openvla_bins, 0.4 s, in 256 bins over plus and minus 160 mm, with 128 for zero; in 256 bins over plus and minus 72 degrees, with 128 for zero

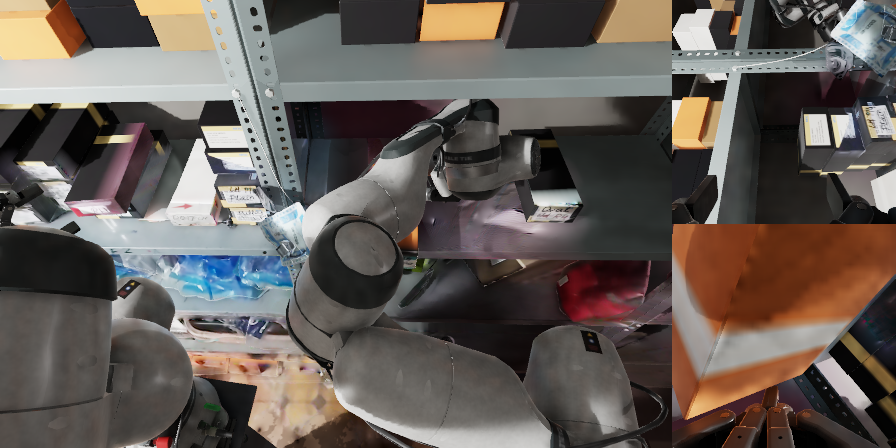R 140 -158 999, -64 -10 76, -77 2 -64, 0. L -417 -26 609, 69 -61 39, 5 58 81, 89. Camera 796, -5 -59 -81

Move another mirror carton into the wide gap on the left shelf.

130 122 98 132 126 140 0 128 128 128 128 128 128 255
